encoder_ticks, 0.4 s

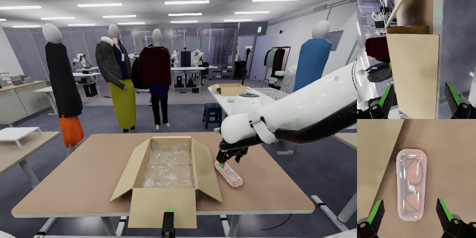R joints 12 -22 5 -153 3 136 -8, 397 -282 75, 11 5 -99, 40 -92 0, 84. L joints -8 -49 -93 -147 29 135 -28, 143 -23 65, 94 1 -34, -34 0 -94, 84. Camera -126 -62 552, 91 3 -42, 2 -100 -2
2183,1792,2107,309,2086,3595,1954,84,1954,1489,987,380,2380,3581,1724,84

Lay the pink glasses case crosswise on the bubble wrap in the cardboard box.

2180,1874,2112,285,2083,3700,1958,84,1954,1489,987,380,2380,3581,1724,84
